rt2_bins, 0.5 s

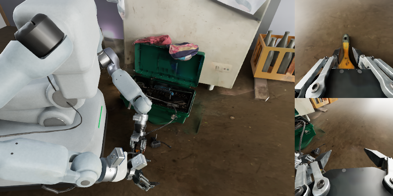R 293 -335 223, 78 20 -60, 25 -97 1, 101. L 214 -141 18, -19 -68 -71, -94 34 -8, 37. Camera 232 -705 953, 6 75 -66, 100 -8 0

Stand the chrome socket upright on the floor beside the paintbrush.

0 128 128 128 128 128 128 0 129 131 149 128 128 128 159
